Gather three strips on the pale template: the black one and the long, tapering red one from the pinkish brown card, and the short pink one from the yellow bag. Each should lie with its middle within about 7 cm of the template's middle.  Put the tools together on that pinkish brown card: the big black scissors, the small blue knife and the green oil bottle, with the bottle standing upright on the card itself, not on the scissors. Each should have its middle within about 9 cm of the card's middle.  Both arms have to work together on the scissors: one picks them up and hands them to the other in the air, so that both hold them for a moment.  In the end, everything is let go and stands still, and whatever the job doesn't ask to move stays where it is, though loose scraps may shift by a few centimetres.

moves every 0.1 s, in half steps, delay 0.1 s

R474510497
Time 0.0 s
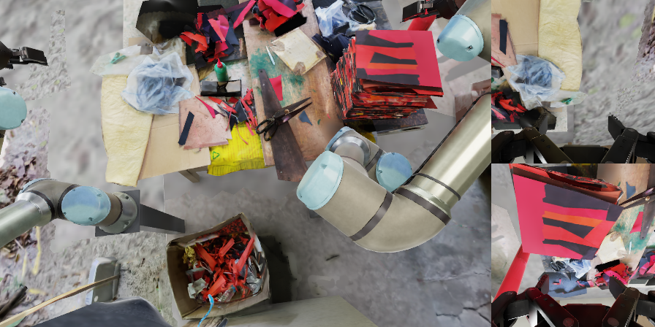C573 R613648402497586551401503490088 L346656372493589545401498488087

R448520490
R406536484496502499500
R386546480492504501500
R369552479489506501493
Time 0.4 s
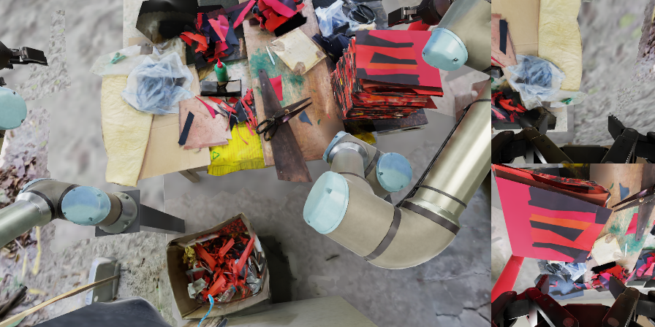C573 R602653400498587549400503491088 L346656372493589545401498488087

R369554479487508503493
R367554478486508501490
R366556477486508501500
R366554477487506500494
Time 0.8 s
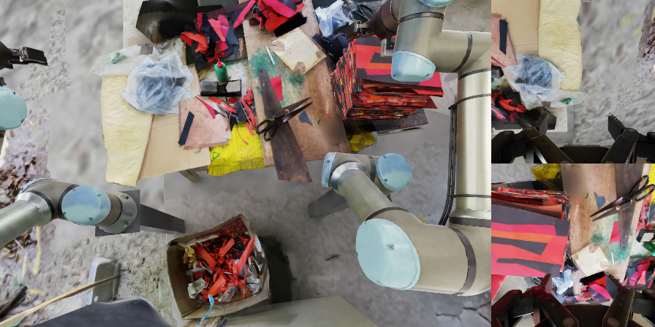C573 R578663396499591542400501495079 L346656372493589545401498488087

R365554478487506500500
R365554478487506500495
R366554479487508503500
R367552478487508503495
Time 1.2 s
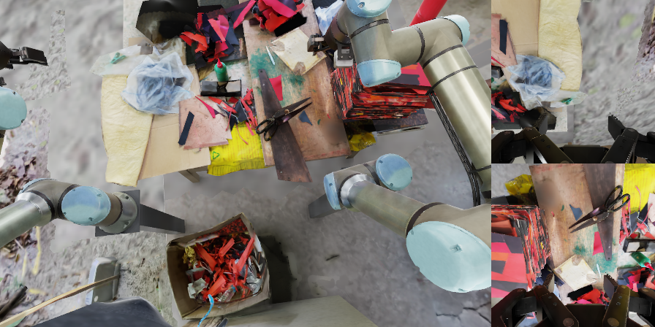C573 R553673391501594534400501500073 L346656372493589545401498488087

R367552478487508503500
R365552478487508500494
R365554478487508500500
R365554478487506500494
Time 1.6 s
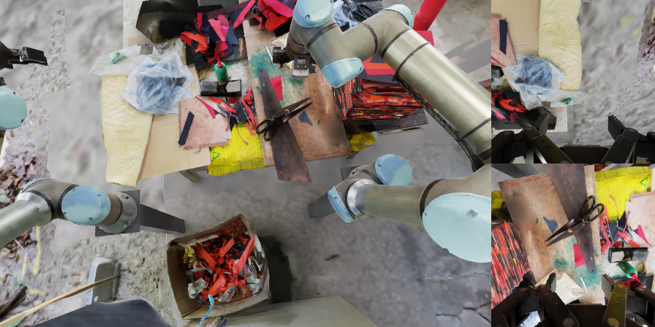C573 R529683387501596526400500505068 L346656372493589545401498488087

R366554477486506501500
R366554477487506503494
R366554477487508503500
R366554477487508500494
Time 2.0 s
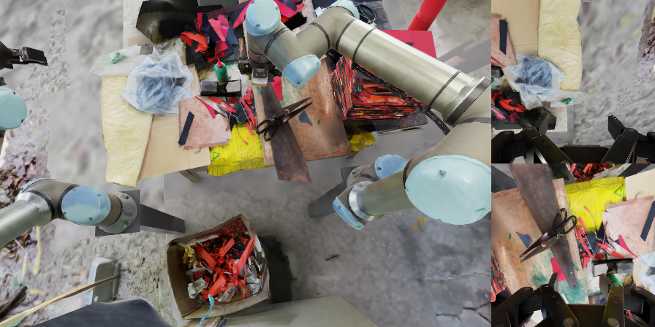C573 R504693383502598518400500509062 L346656372493589545401498488087

R363554477487508500500
R366554477487508500494
R366554477487506503500
R366554477486506501494
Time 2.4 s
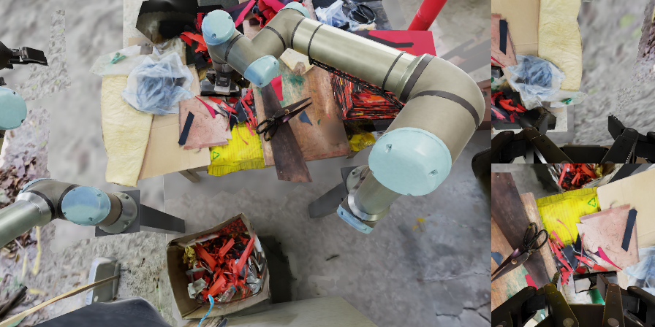C573 R479703379502599510401501514055 L346656372493589545401498488087

R364556475486506501500
R367560475487508500494
R370566478487508500500
R380580478486508501494
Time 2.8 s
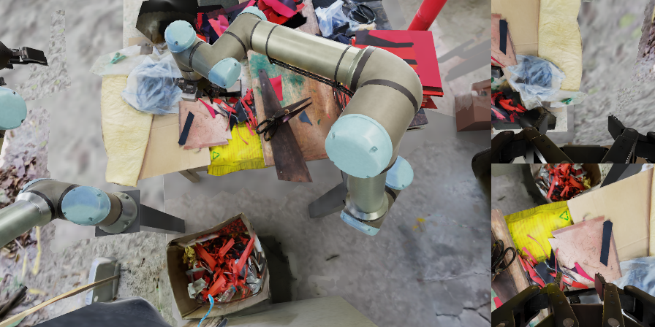C573 R455713375502600501402501518049 L346656372493589545401498488087

R389592480486508501500
R413612482492506501500
R429624488494502501500
R462616492
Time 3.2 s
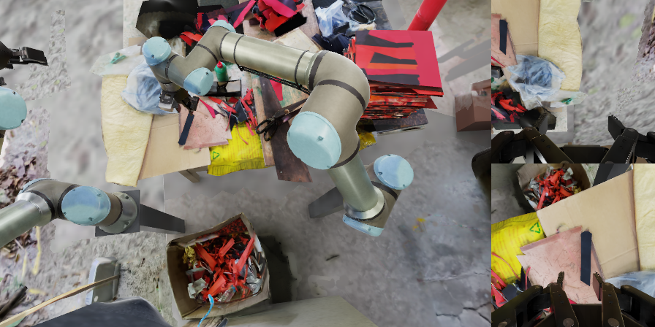C573 R436731372501600494403502522045 L346656372493589545401498488087

R480600496
R495568496
R497552497
R498524499
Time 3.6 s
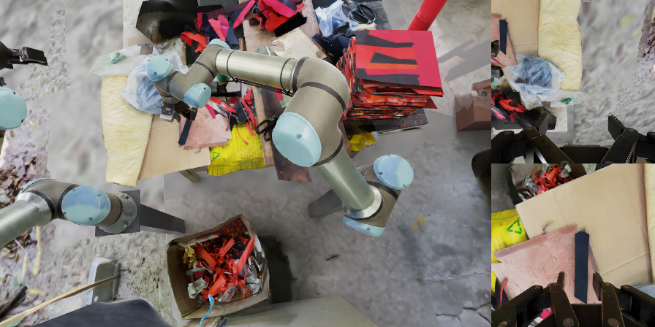C573 R432747371501600493403502522045 L346656372493589545401498488087

R500512500
hold
hold
R496522499
R491542498
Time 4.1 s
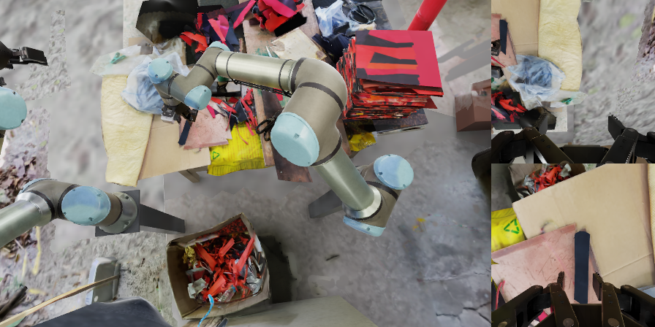C573 R432749371501600493403502522045 L346656372493589545401498488087

R488558498501502498500
R487558497
R490546499
R491532498
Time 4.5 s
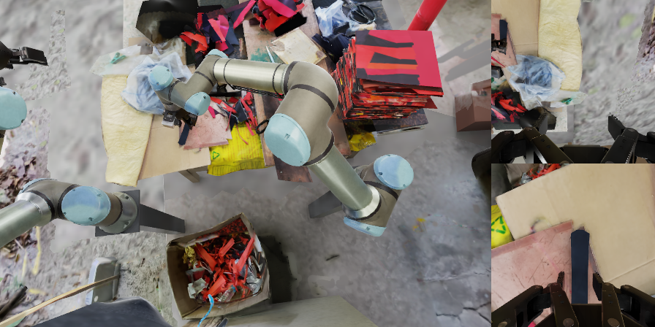C573 R431759371501600494403503523045 L346656372493589545401498488087

R496514499
R497506497
hold
hold
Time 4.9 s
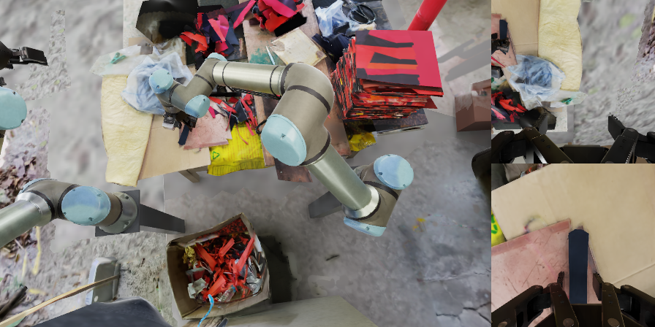C573 R430762371501600494403503523045 L346656372493589545401498488087

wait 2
R499502502
R499504502
R499506502
R502506501
R502504501
R502504501
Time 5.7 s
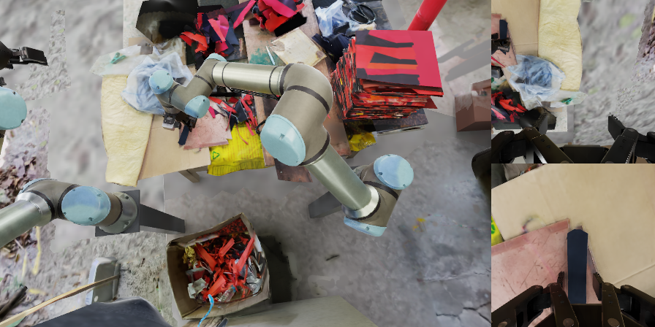C573 R429763371501600494403503523045 L346656372493589545401498488087

R502506501
R500506503
R500506503
R502506501
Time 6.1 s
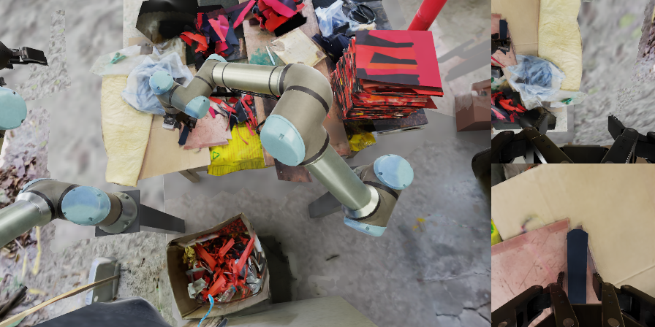C573 R429763371501600494403503523045 L346656372493589545401498488087

R502504501
R502504501
R502506501
R502506501
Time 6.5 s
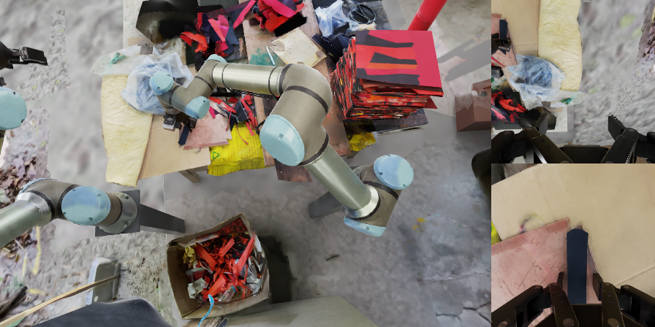C573 R429764371501600494403503523045 L346656372493589545401498488087

R502506501
R502506501
R502506501
R500500500
hold
R501498498
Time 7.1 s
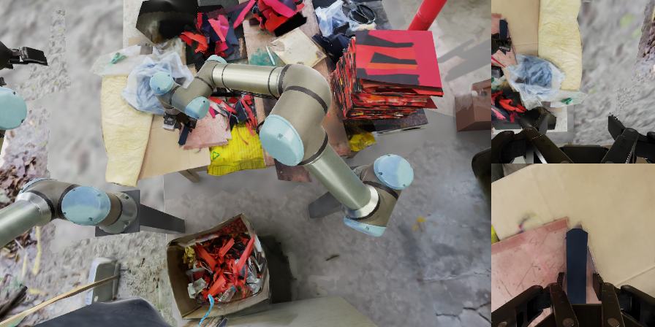C573 R429765371501600494403503523045 L346656372493589545401498488087

hold
R501498498
R502496501
R500496500500500500460
R500496500500500500460
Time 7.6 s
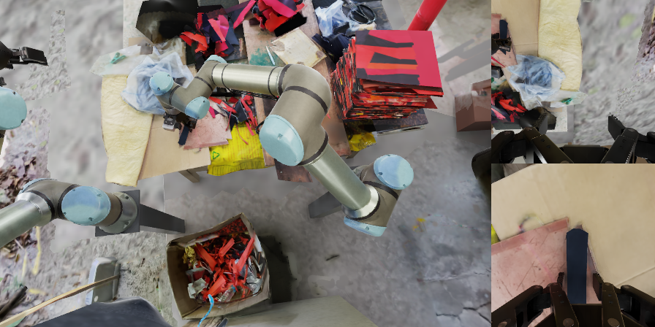C573 R429764371501600494403503523044 L346656372493589545401498488087

R500496500500500500460
R501500498500500500473
R501500498500500500473
R501500498500500500473
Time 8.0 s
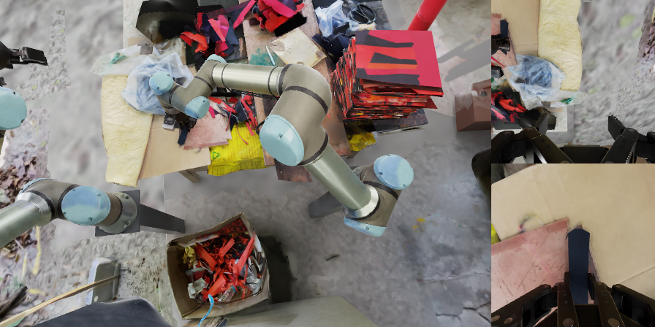C573 R429764371501600494403503523028 L346656372493589545401498488087

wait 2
R501476498
R501452498
R512408510502492501490
R523380522502486501490
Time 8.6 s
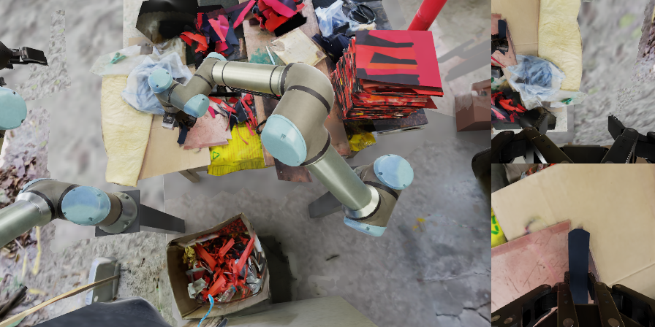C573 R430759371502600494403503523028 L346656372493589545401498488087

R560384550500476503490
R586408569500474503490
R610448587500474503490
R615470591502476501490
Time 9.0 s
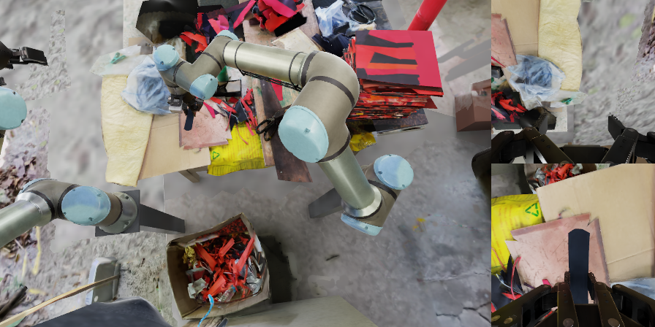C573 R441741380501600494400502509028 L346656372493589545401498488087

R619492594502478501490
R621494593502478501490
R621496593502480501490
R619496594502478501490
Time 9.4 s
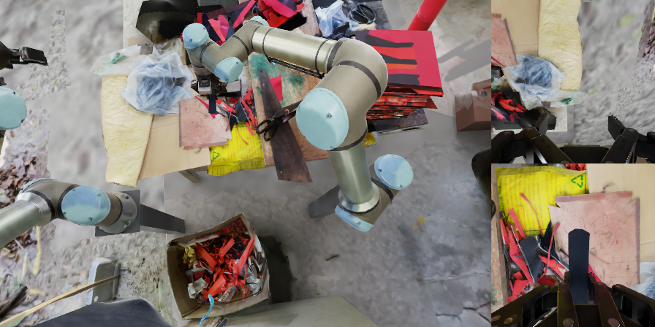C573 R463739396502600495400501494028 L346656372493589545401498488087

R619498594502478501490
R621498596502478501490
R622496594502480501490
R622496594502478501490
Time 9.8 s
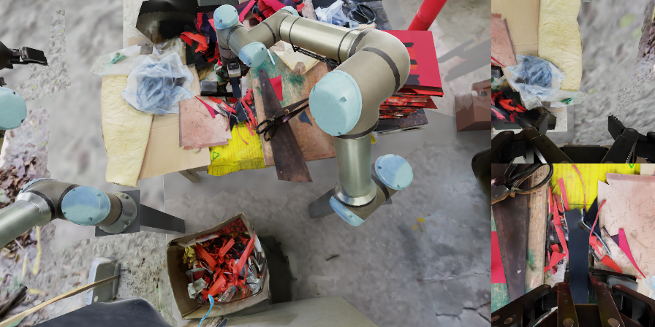C573 R485739413502600495402501481028 L346656372493589545401498488087

R621496593502478501490
R621498593502478501490
R621498593500478503490
R622498594500478503490
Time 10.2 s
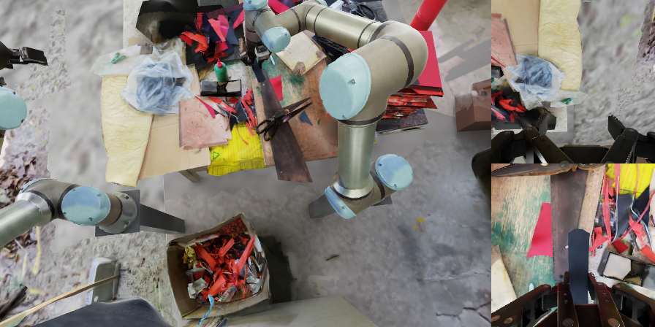C573 R507739430501600496406500467028 L346656372493589545401498488087

R622496594502478501490
R621496593502480501490
R621502593502480501490
R621508593502480501490
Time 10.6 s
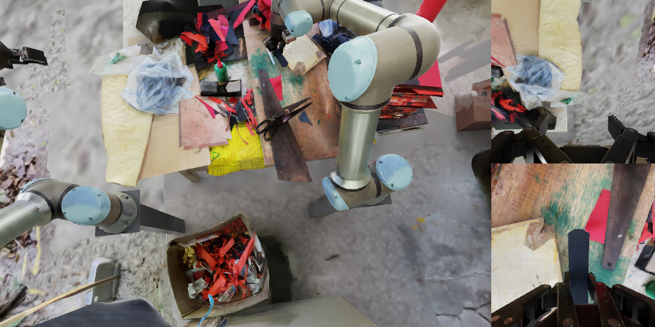C573 R529738447501600497411499454028 L346656372493589545401498488087

R616526589502478501490
R610542587502476501490
R576562558500484500490
R544566534500494500490
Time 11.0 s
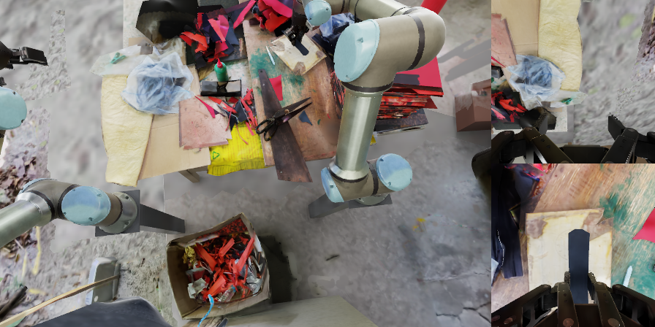C573 R550744462500600497418499442028 L346656372493589545401498488087

R514556512
R507544504
R500522500
R500510500
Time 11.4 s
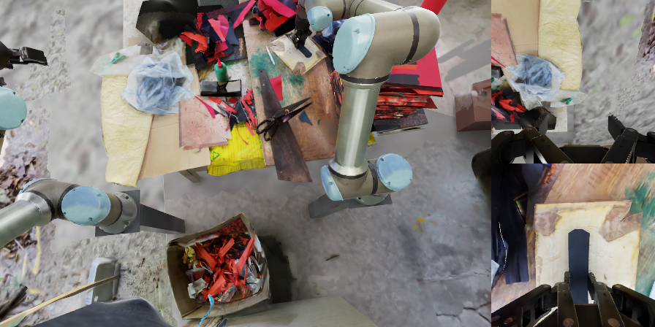C573 R553753465500600497419499442028 L346656372493589545401498488087

hold
hold
hold
R502500501500500500514
R500500500500500500514
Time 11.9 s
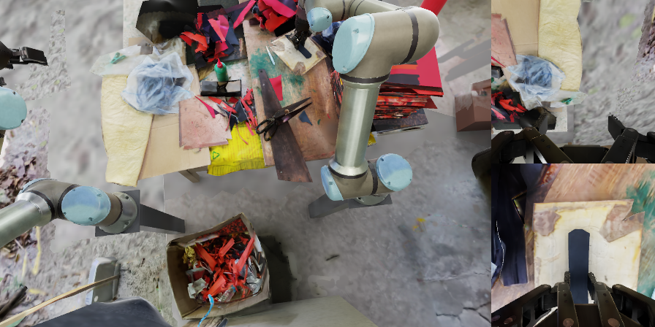C573 R553753465500600497419499442028 L346656372493589545401498488087

R495470496500500500514
R492440494500500500507
R453420469499498502500
R417424446499496502500
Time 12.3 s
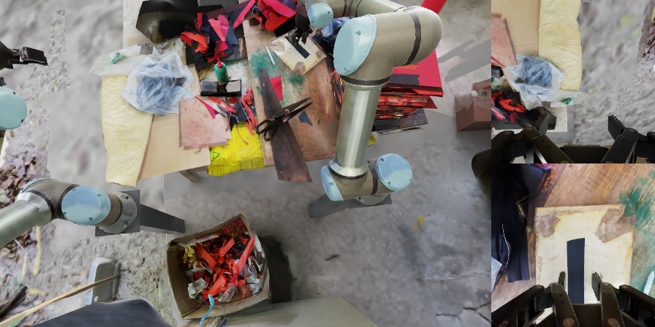C573 R552747464500600497419498442042 L346656372493589545401498488087

R384448421499494502500
R377470416
R371490411499496502500
R373494412500496503500
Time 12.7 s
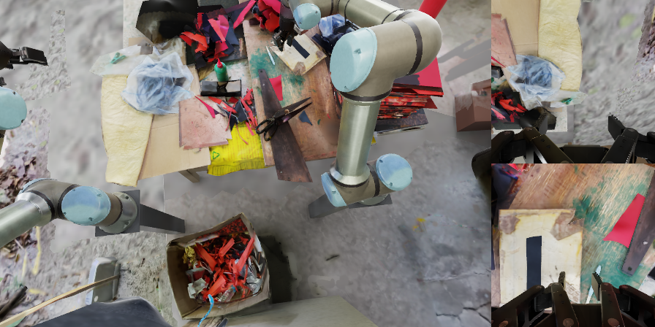C573 R532739451500600496421497439042 L346656372493589545401498488087

R373498412500494503495
R373498412500496503495
R373496412499496502494
R373496412499496502500
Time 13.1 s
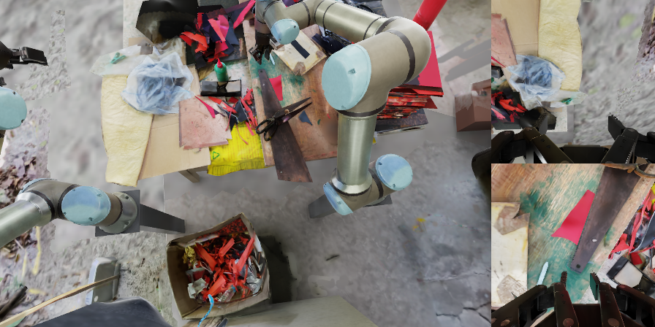C573 R509739435498600495423496437037 L346656372493589545401498488087

R373500412
R371500411499496502500
R373500412499496502500
R373500412497494503500
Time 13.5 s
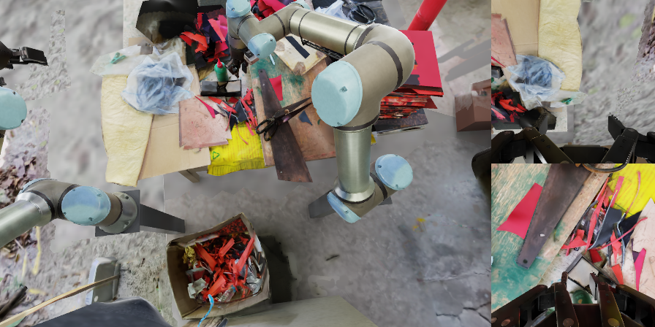C573 R485739418498600495424495435035 L346656372493589545401498488087

R374512413499496502495
R374522413499496502495
R391560425499496502495
R408588436
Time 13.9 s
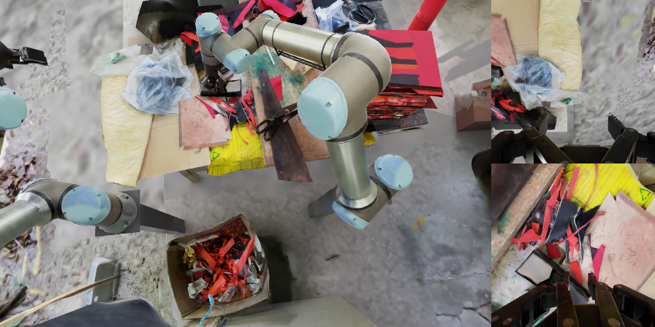C573 R462741403497600494426493433031 L346656372493589545401498488087

R447604461
R471598478
R494574495
R498554496
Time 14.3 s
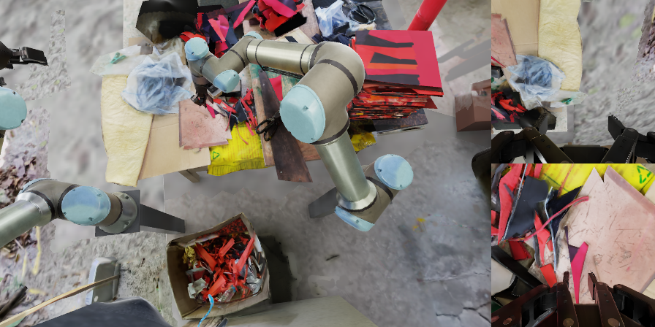C573 R453759396496600493427493432030 L346656372493589545401498488087

R500524497
R501512498
hold
hold
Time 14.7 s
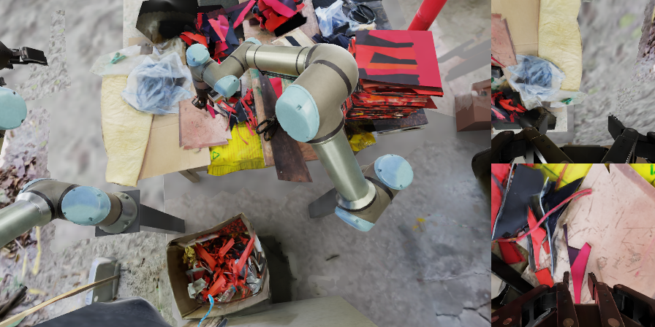C573 R453763396496600493427493432030 L346656372493589545401498488087

R500502500
R500504500
R500506500
R499506502
R499506502498498499500
R499504502
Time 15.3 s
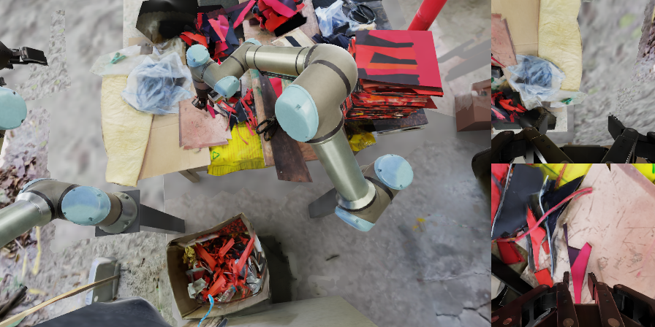C573 R453764396496600493427493432030 L346656372493589545401498488087

R499504502
R502504501
R502504501
R502504501
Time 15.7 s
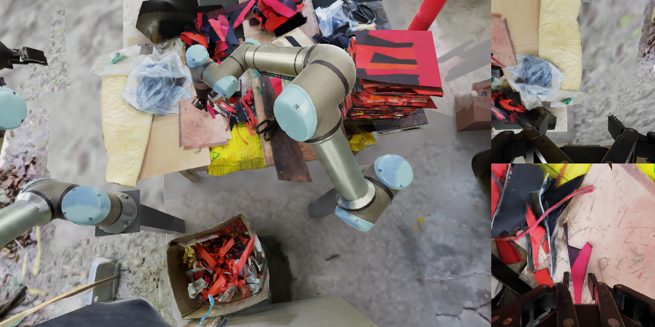C573 R452765396497600492428492432030 L346656372493589545401498488087

hold
R500504500
R500504500
R500506500
R500500500
hold
R500498500
hold
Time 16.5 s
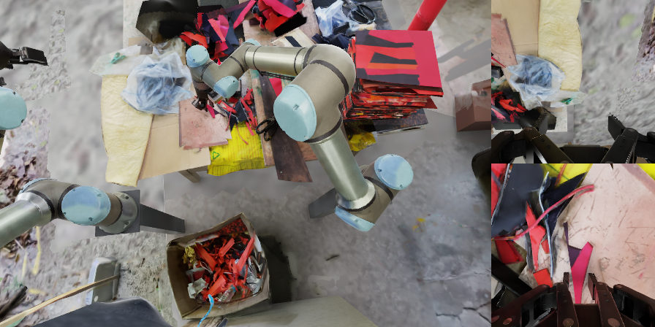C573 R452766396497600493428492432030 L346656372493589545401498488087

hold
R500498500
R500498500500500500470
R501498498500500500470
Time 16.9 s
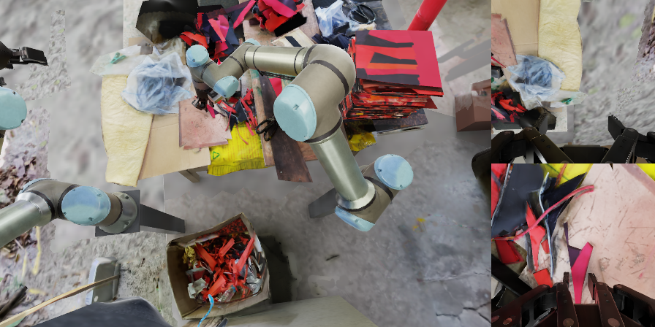C573 R452766396497600492428492432030 L346656372493589545401498488087

R500498500500500500472
R501496498500500500480
R501496498500500500480
R500496500500500500480
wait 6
R500474500
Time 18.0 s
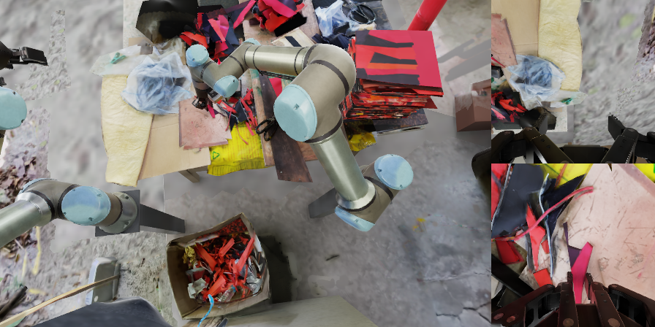C573 R452765396497600492428492432020 L346656372493589545401498488087

R500450500
R503404503502502501490
R506376505503504500490
R532360521501508498490
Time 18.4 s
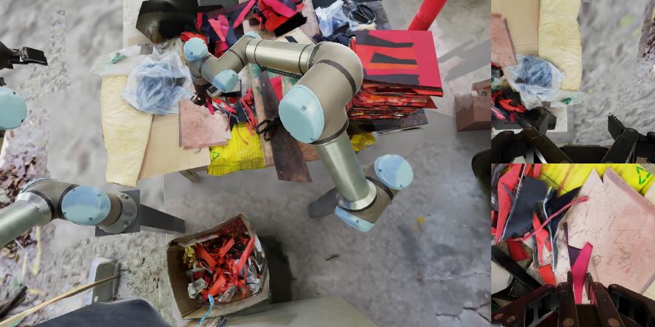C573 R453754396497600493427492432020 L346656372493589545401498488087

R552368538503512497490
R589404562501512498490
R606432576503512500490
R627472585501510498490
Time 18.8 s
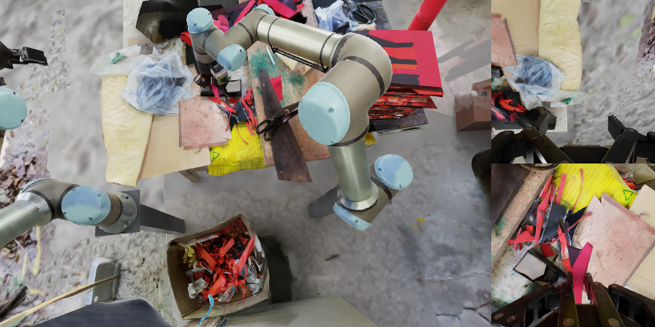C573 R464732404497600494423494437020 L346656372493589545401498488087

R627488585501510498490
R628500586501508498490
R629500589501508498490
R627500588503508497490
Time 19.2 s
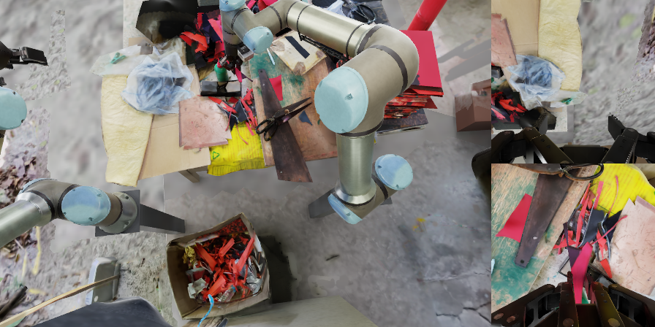C573 R487729419498600495419495442020 L346656372493589545401498488087

R630502588503510497490
R628500586501510498490
R630502588501510498490
R628500586501508498490
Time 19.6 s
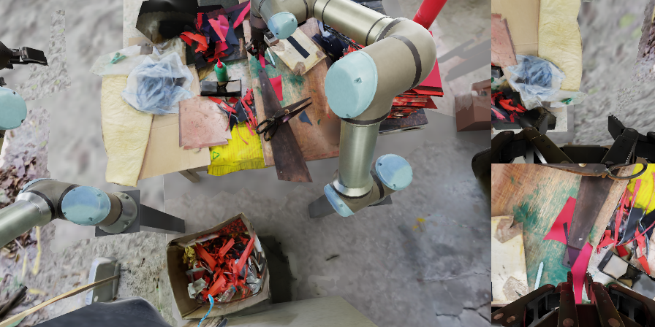C573 R510729436499600496416497447020 L346656372493589545401498488087

R628502586501508498490
R628512586501508498490
R627526588501510498490
R607568571501508498490
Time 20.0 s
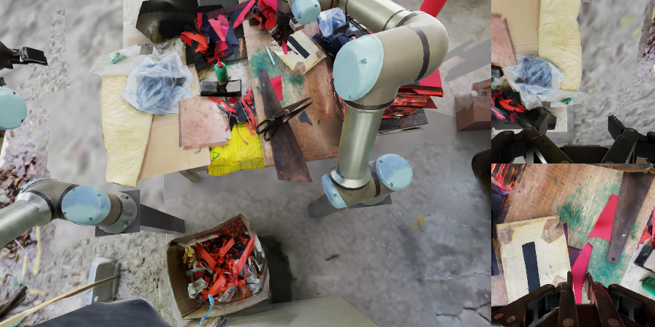C573 R534730451500600498413498451020 L346656372493589545401498488087

R589596562501506498490
R550606531
R526592516
R504566501
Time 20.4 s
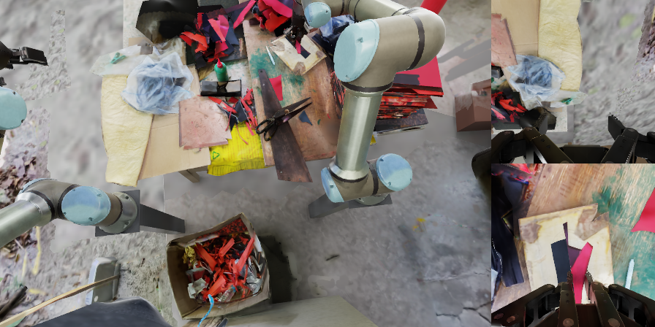C573 R548745461500600499411500454020 L346656372493589545401498488087

R503550500
R501526498
R501514498
R501506498
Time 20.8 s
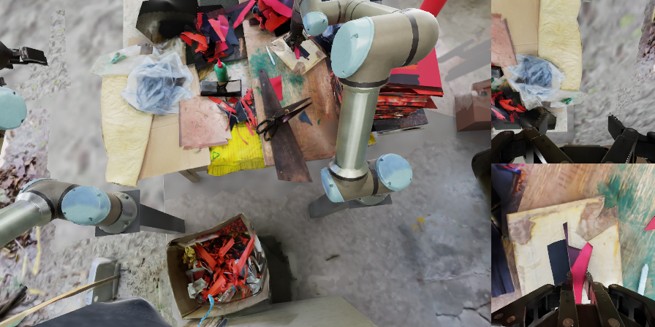C573 R548752461500600499411500454020 L346656372493589545401498488087

R501506498
R501504498
hold
hold
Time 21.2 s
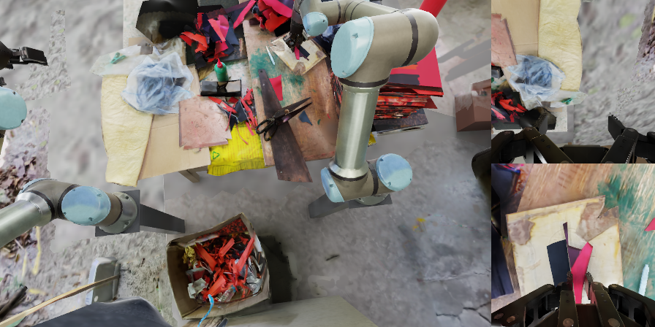C573 R548753461500600498411499454020 L346656372493589545401498488087

hold
R500500500500500500514 L528510500500506500500
R500500500500500500514 L558520499499512502500
R500490500500500500514 L603536498497520500500
R500482500500500500507 L625542497497524500500
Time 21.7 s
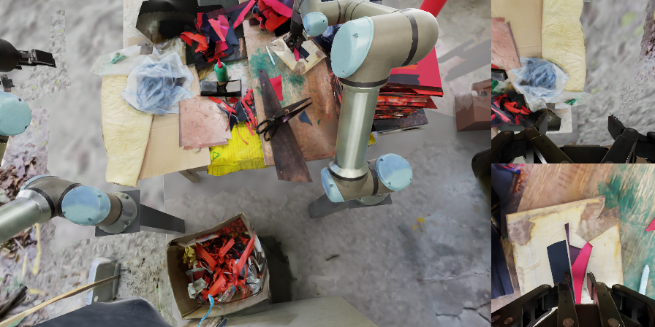C573 R548753461500600498411499454031 L353658372495589545400498492087

R500468500 L642550499497526500500
R500460503 L643550497496526502500
R499450502 L643550497496528502495
R499444502 L644550496496528502495
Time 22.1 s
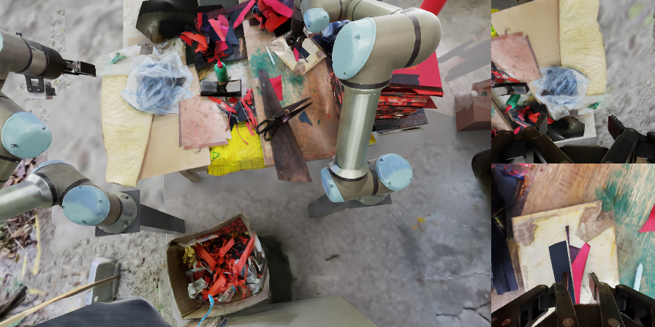C573 R548748461500600498411499454034 L378667372502590543400498509087

R496436499497506500500 L645552498499528502493
R493432496496510499500 L645552498497526500500
R488432490493516499500 L645550498497528500500
R485432487491518498500 L646550497496528502500
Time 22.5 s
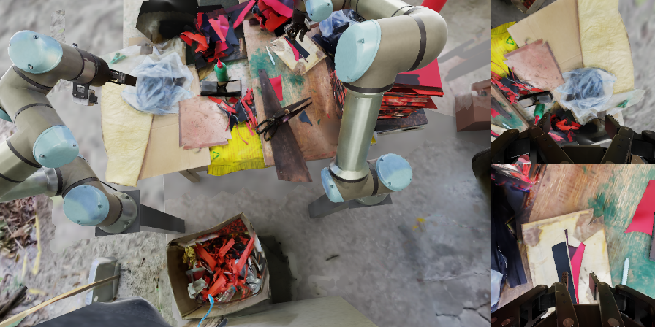C573 R548738460501600495409499458034 L405676372509591541404498527080

R482436485491520498500 L646552497497528503500
R479436482491520498500 L645552498496528502500
R475440477491520498508 L643552497496528502495
R472440474491522498508 L646550497497528500495
